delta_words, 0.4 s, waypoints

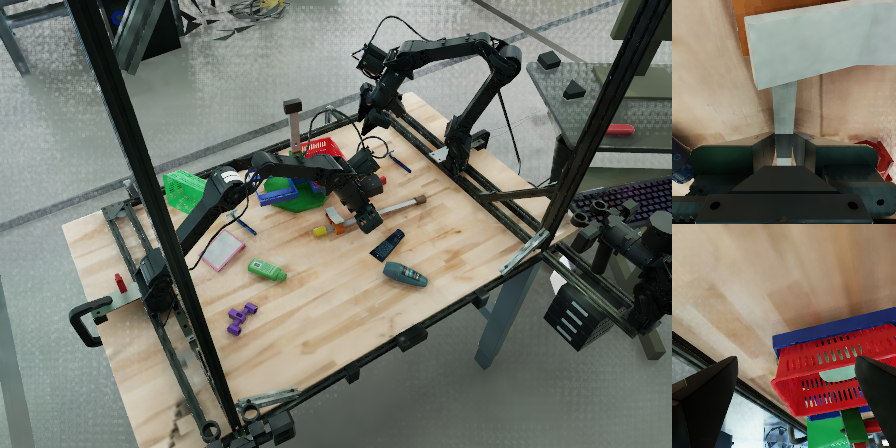R 73 896 1198, -48 87 -12, 12 -7 -99, 66. L 89 1022 957, 46 87 19, -40 1 92, 14. Camera 1036, 0 74 67, 100 0 0

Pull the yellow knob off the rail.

R right 0 tipaway 0 close 1 L up 47 tipaway 0 close 14
